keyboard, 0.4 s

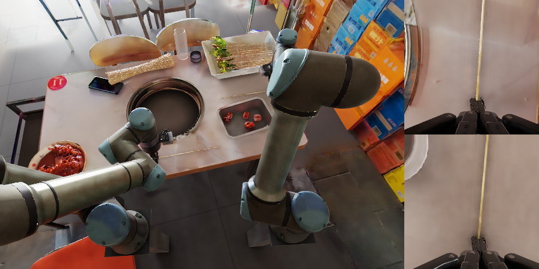R 333 922 768, 4 100 1, -24 0 97, 2. L -219 920 399, -4 100 0, 21 1 -98, 2. Camera 943, -2 88 48, 100 2 0

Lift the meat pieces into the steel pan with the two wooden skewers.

R> f1 x2 L> f2 x2
